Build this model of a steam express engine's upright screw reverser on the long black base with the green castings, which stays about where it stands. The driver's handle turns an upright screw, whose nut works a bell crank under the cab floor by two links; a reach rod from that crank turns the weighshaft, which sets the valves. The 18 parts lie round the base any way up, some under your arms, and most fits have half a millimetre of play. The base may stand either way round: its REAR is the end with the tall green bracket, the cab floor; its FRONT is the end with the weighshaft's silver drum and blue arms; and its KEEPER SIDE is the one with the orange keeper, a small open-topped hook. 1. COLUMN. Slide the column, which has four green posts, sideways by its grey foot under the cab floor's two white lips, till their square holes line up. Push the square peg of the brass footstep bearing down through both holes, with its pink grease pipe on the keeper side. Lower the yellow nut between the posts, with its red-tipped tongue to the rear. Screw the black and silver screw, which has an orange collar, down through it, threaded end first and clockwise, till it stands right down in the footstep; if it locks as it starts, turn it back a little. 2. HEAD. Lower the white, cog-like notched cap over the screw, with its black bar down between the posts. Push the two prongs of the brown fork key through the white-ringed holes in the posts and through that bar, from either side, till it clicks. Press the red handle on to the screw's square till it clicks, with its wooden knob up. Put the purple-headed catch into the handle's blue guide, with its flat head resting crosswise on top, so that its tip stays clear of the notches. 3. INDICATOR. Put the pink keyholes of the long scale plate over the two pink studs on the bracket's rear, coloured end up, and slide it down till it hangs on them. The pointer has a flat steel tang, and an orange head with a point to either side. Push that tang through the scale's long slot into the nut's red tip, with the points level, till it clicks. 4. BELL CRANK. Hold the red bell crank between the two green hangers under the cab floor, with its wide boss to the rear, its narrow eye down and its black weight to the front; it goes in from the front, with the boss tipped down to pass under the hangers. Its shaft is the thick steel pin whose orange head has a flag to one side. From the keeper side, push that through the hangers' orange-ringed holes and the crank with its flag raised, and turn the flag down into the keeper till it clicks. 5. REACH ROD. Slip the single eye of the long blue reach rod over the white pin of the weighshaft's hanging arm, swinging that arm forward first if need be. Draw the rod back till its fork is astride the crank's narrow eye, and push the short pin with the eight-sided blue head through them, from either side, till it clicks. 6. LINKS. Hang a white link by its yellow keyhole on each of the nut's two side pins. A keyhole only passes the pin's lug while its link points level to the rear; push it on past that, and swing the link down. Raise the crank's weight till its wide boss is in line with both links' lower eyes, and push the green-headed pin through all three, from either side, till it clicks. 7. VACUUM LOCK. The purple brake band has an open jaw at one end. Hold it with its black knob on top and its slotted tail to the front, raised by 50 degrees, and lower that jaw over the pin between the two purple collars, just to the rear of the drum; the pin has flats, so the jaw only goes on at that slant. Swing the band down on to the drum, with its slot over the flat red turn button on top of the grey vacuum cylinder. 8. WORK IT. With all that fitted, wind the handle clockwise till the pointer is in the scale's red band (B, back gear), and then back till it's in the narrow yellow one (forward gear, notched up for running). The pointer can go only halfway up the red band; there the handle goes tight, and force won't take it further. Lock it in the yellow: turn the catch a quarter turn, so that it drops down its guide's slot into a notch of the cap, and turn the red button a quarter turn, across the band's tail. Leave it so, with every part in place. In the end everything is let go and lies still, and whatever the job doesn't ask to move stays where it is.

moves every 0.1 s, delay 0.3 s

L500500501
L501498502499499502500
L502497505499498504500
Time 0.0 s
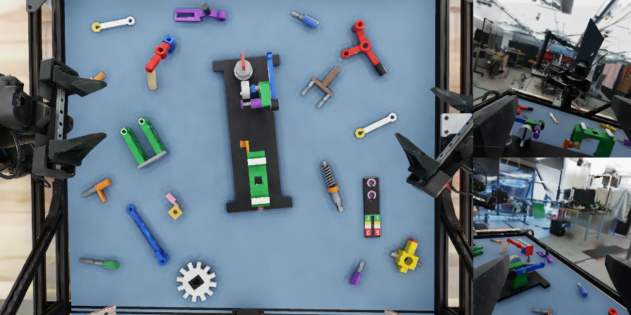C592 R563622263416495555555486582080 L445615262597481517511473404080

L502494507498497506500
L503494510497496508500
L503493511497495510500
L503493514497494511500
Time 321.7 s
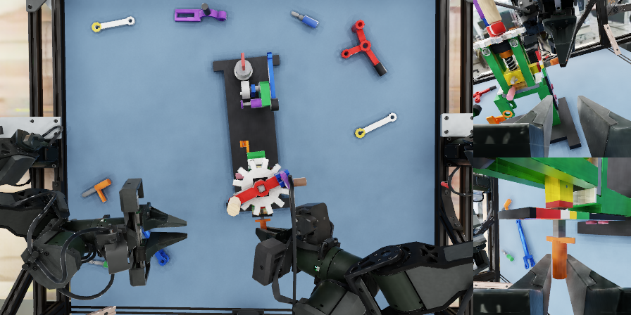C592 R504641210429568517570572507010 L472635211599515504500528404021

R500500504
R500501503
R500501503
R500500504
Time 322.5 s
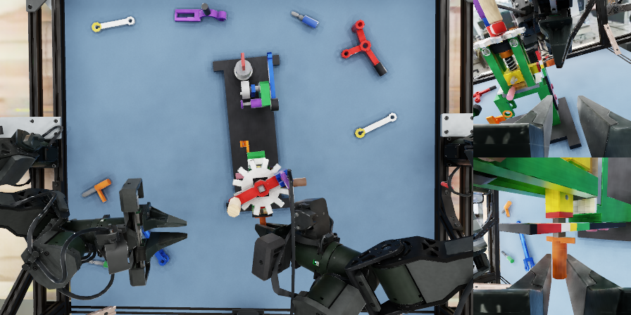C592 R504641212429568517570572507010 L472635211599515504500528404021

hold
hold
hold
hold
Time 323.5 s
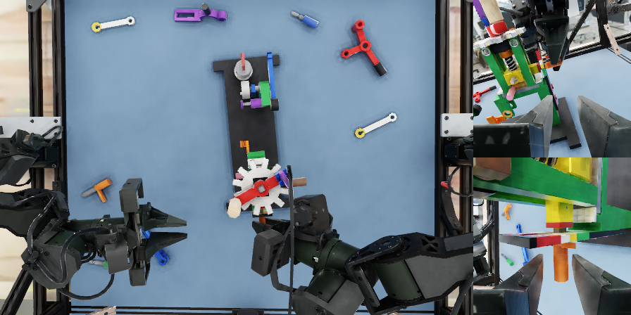C592 R504641213429568518570571507025 L472635211599515504500528404021

hold
R504497499
R508493497499500500500
R510491497
R510492497
R511485498
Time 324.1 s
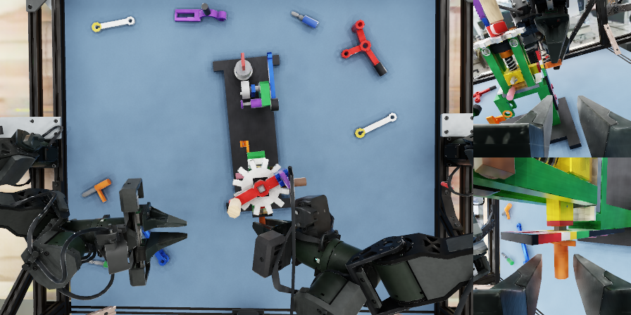C592 R505640213428568518569572508026 L472635211599515504500528404021

R511478498
R511475497
R511475497
R507486499
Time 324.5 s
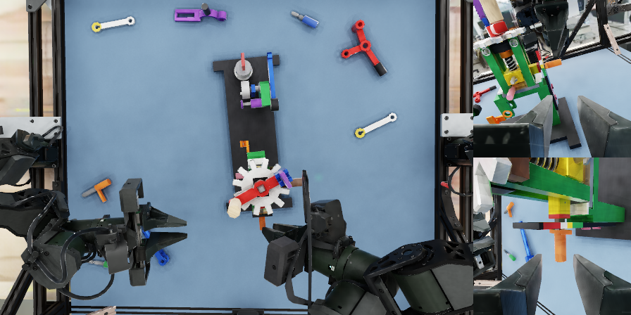C592 R509635212429568517570571507026 L472635211599515504500528404021

R502495500
hold
hold
hold
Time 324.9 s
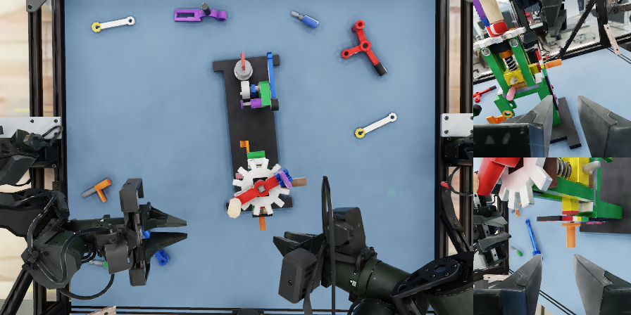C592 R512627211428568517569572507026 L472635211599515504500528404021

hold
R501502502501499499500
R506504509504496495500
R513508518509492491500
R519510524513488487500
R524512527514486485500
R527513528514484484500
R528513526513484484500
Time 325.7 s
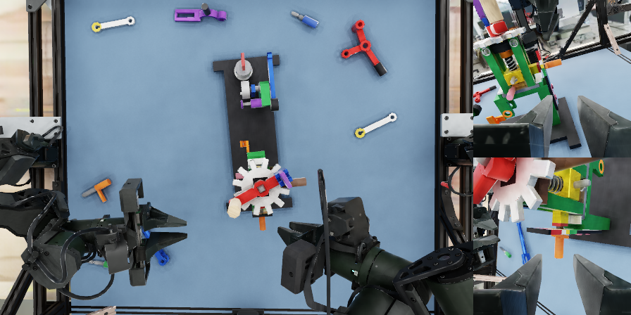C592 R514628215431571518573567515026 L472635211599515504500528404021

R527511522510485486500
R522509517507488488500
R514506511504492493500
R506503504502497497500
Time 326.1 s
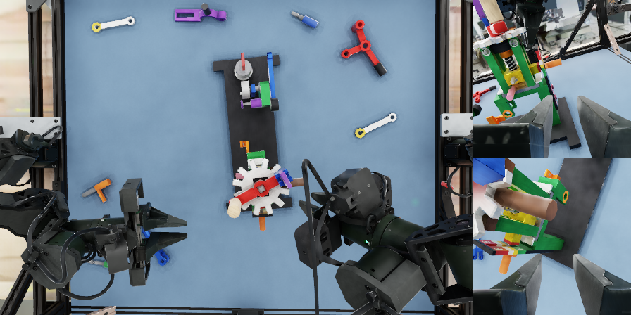C592 R526633227445581519579543545026 L472635211599515504500528404021

R502501501
hold
hold
hold
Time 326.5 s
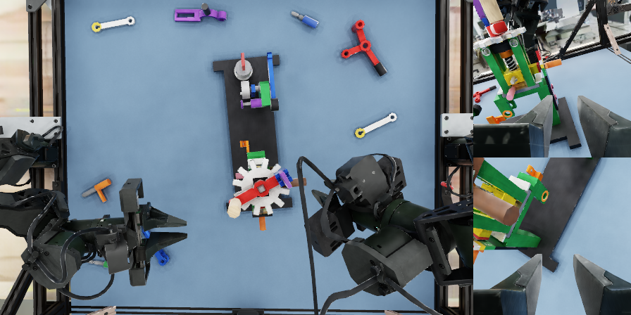C592 R531635230450585518577534554026 L472635211599515504500528404021

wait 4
R500501504
R502505515503500498500
R505511529505500496500
R510516543507500493500
R516519553508500491500
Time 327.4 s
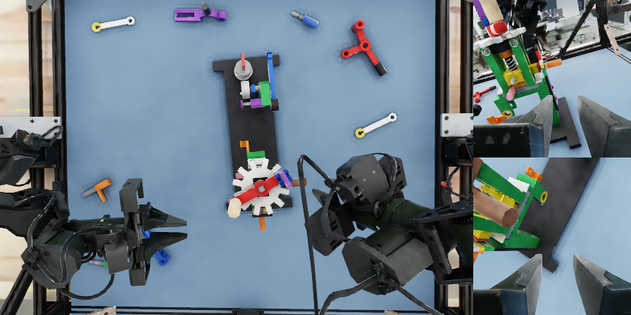C592 R531635231450585518577534554026 L472635211599515504500528404021

R523523559509500490500
R530525561509500489500
R538527561507500487500
R544528556506499486500
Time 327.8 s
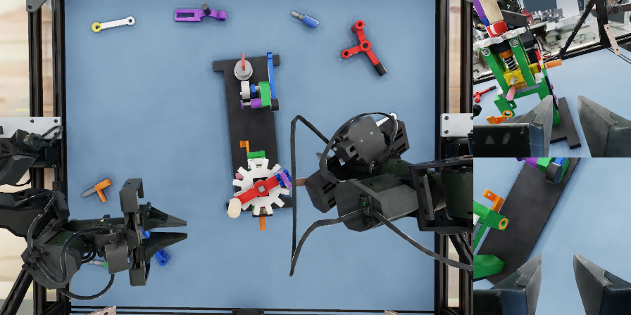C592 R535642250459587527580520556026 L472635211599515504500528404021

R549529548505499486500
R550526540503499486500
R549524533501499487500
R544522524500499489500
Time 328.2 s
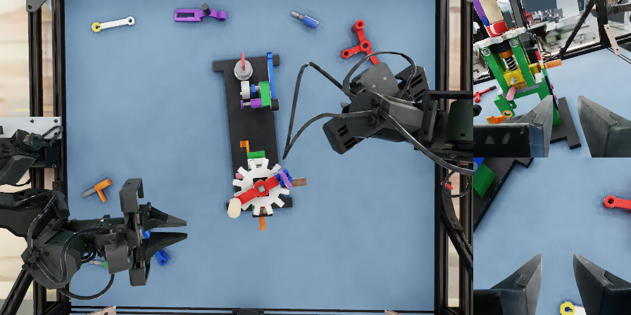C592 R550652274474590536581500558026 L472635211599515504500528404021

R537518516500498491500
R528513510500499494500
R517508505500499497500
R507504502
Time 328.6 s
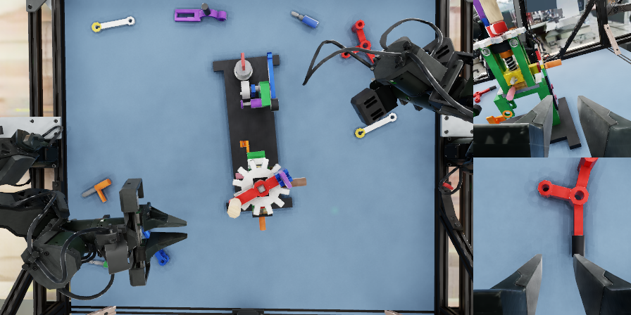C592 R567661286487592537579487559026 L472635211599515504500528404021

R502501500
hold
hold
hold
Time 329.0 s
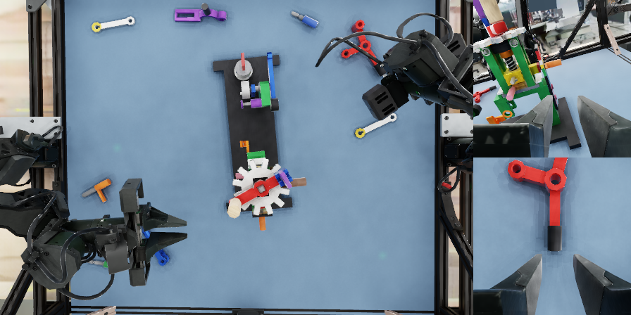C592 R574664289492593537578483560026 L472635211599515504500528404021

hold
R500504501
R499507503500501500500
R499509503
R499508503
R500506502
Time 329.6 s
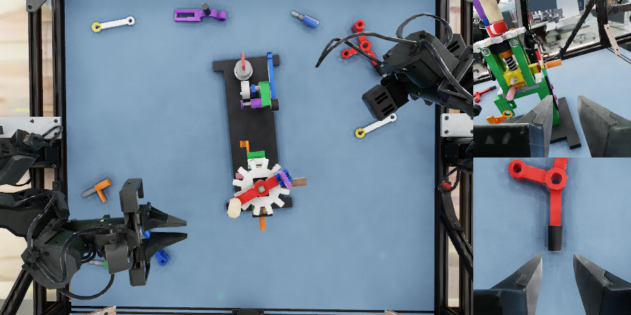C592 R574665289492593537578483560026 L472635211599515504500528404021

R500505502499501499500
R499505502
R499506502
R499506502
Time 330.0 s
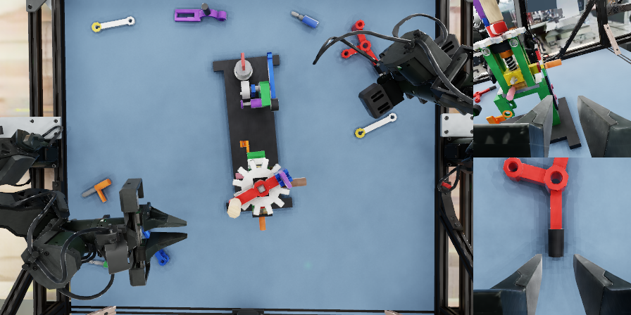C592 R574668290492593537579483559026 L472635211599515504500528404021

R500504502
R500504502
R500504501
R500504501
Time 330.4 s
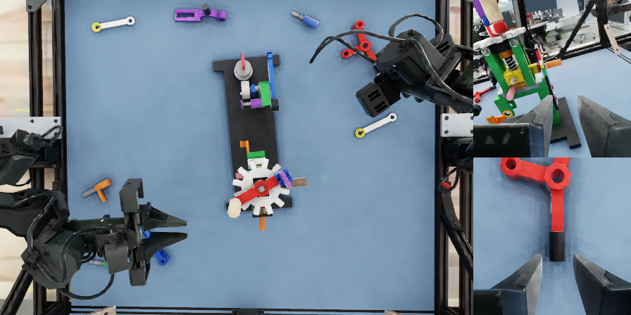C592 R574670290493593536579483559026 L472635211599515504500528404021

R501504501
R500503502
R499503501
R499502501
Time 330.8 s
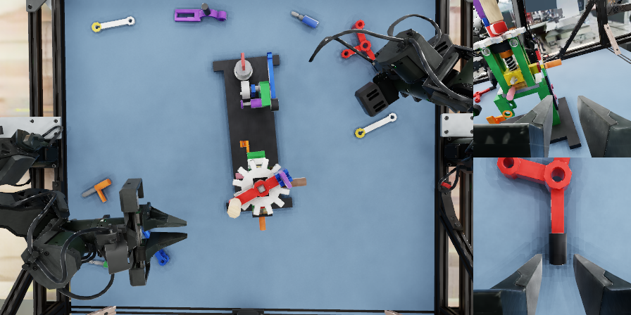C592 R574671291493593536579483559026 L472635211599515504500528404021

R500503500
R500502501
R500502502
R500502501
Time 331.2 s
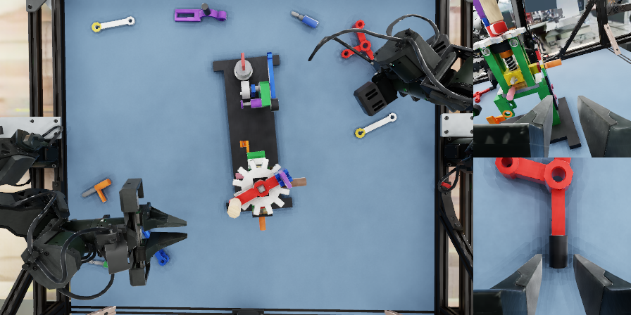C592 R573672291493593536579483559026 L472635211599515504500528404021

R500503500
R500502501
R500503501
R500503502
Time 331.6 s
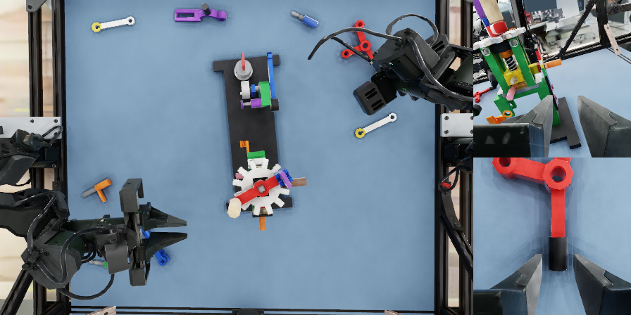C592 R573673292493593536579483559026 L472635211599515504500528404021

R500503501
hold
hold
hold
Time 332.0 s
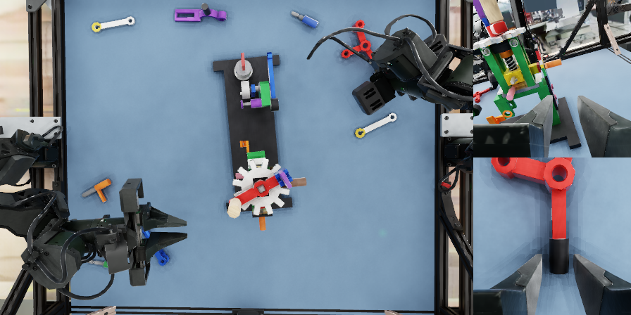C592 R573674292493593536579483559026 L472635211599515504500528404021

hold
R500500500500500500474
R500500501500500500474
R500500500500500500485
R500500500500500500485
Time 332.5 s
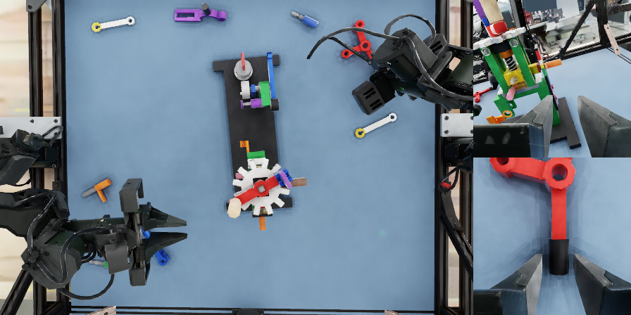C592 R573674292493593536579483559026 L472635211599515504500528404021

R500500500500500500485
R500489500
R500478499
R500471500
R501471500
R499482501
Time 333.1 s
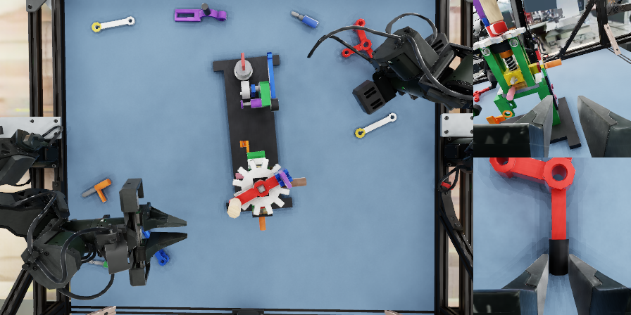C592 R573672292493593536579483559016 L472635211599515504500528404021

R500494501
hold
hold
hold
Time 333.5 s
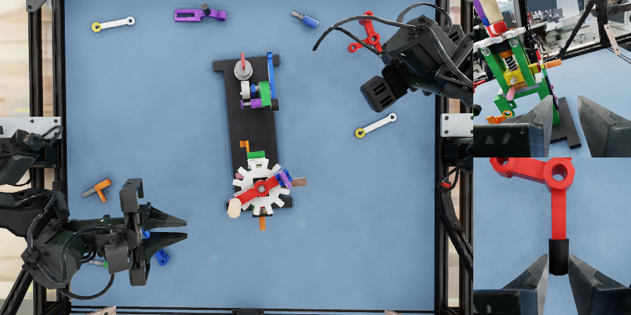C592 R573663292493593536579483559016 L472635211599515504500528404021

hold
L500501500
L501504499504501502500
L503506499509502504500
L506510499514504506500
L507512499518505508500
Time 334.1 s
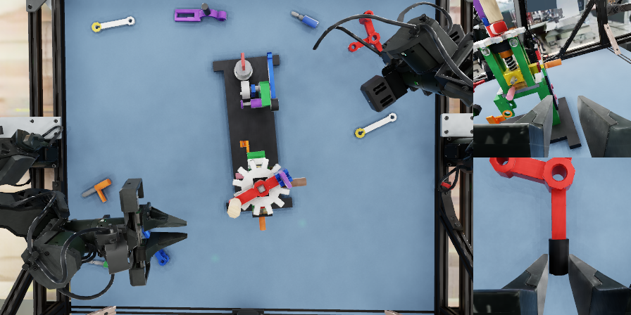C592 R573663292493593536579483559016 L472636211599515504500528404021

L508515499521506510500
L508518500524508512500
L507520502526510513500
L506522503527512515500
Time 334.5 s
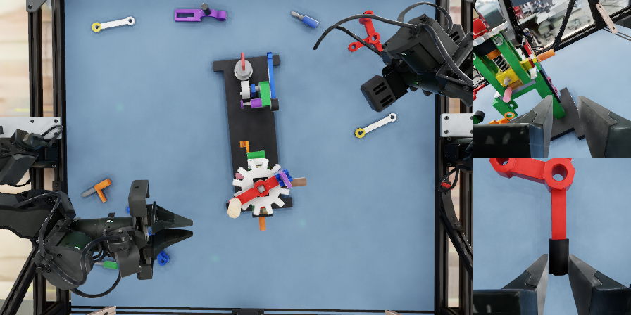C592 R573663292493593536579483559016 L475640211597524503491546412021

L504524504528514517500
L502524506528516518500
L498525507527517519500
L495523508525519519500
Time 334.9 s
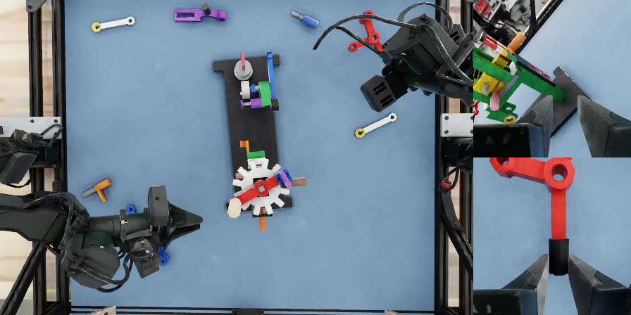C592 R573663292493593536579483559016 L477648211590543501468570436021

L492522509523520520500
L490520510521521520500
L487518510518522521500
L484515510515523520500
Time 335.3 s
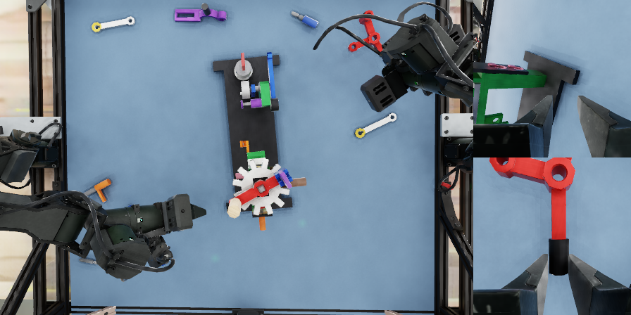C592 R573663292493593536579483559016 L476658215575566500436573475021

L482512510512522520500
L481509509510521519500
L480505508507521517500
L480503507504520515500
